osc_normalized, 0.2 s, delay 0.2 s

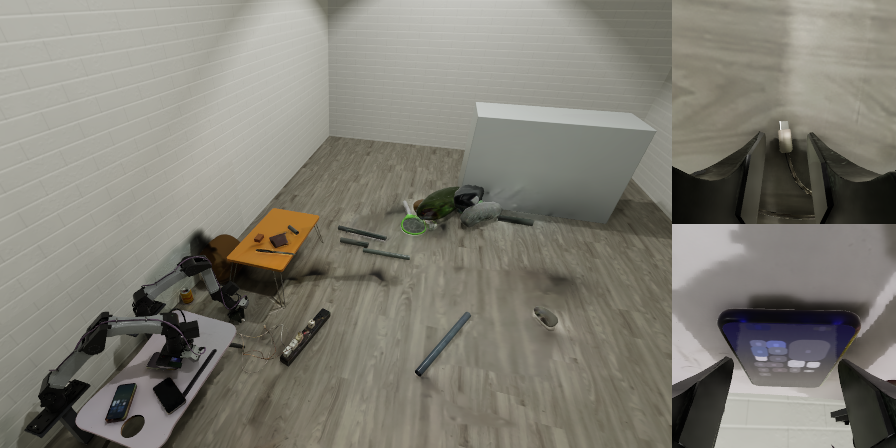R 277 64 279, -17 -4 -98, 22 -98 0, 87. L 324 542 19, 67 5 -74, 9 -100 2, 34. Camera 1237 -589 1611, -23 79 -56, 96 28 0

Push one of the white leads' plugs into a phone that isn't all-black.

[-0.002, 0.006, 0.012, 0.011, 0.001, -0.003, -1.00, 0.000, 0.000, 0.000, 0.000, 0.000, 0.000, 0.22]
